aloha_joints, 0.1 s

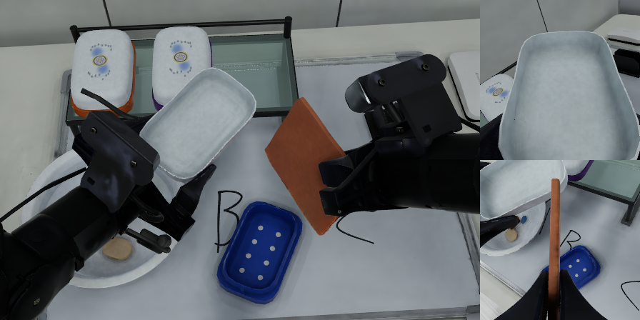R joints 37 70 -60 11 43 4, 265 -90 275, 47 50 -73, 50 -83 -25, 6. L joints -34 81 -36 3 -19 11, 329 66 220, 75 -56 -36, -65 -73 -22, 77. Camera 2 7 729, 52 -2 -85, -5 -100 -1
[-0.598, 1.410, -0.636, 0.051, -0.328, 0.197, 0.77, 0.646, 1.225, -1.055, 0.190, 0.752, 0.070, 0.06]

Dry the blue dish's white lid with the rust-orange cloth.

[-0.617, 1.356, -0.687, 0.029, -0.165, -0.203, 0.66, 0.548, 1.199, -1.028, 0.434, 0.724, -0.193, 0.00]
